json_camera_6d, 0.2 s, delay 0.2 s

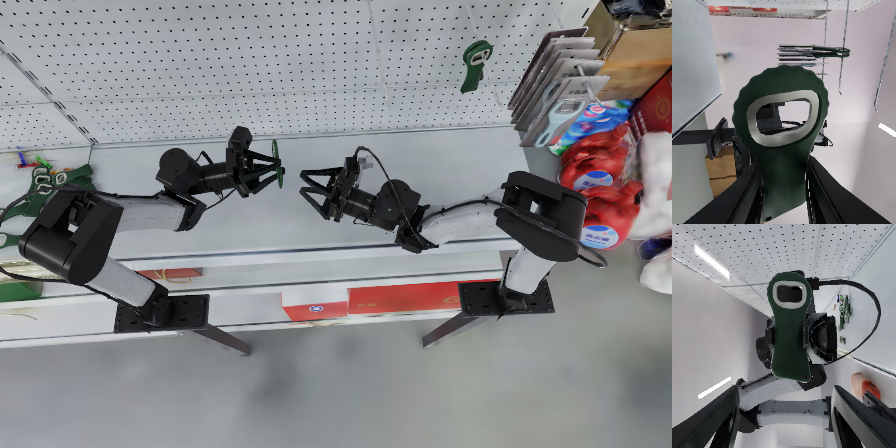R -58 -81 798, -93 -37 6, -11 43 90, 61. L -122 -116 815, 99 -15 -5, -11 -39 -91, 30. Camera 928, -1 -39 -92
{"right": {"position": [-0.058, -0.081, 0.798], "rotation": [0.363, -0.824, 0.435, -0.110, 0.426, 0.898], "gripper": 0.061}, "left": {"position": [-0.122, -0.116, 0.815], "rotation": [-0.122, -0.906, 0.406, -0.107, -0.395, -0.913], "gripper": 0.030}}

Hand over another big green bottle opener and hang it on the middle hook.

{"right": {"position": [-0.066, -0.076, 0.789], "rotation": [0.325, -0.833, 0.448, -0.145, 0.424, 0.894], "gripper": 0.062}, "left": {"position": [-0.116, -0.122, 0.803], "rotation": [-0.134, -0.914, 0.383, -0.152, -0.363, -0.919], "gripper": 0.000}}
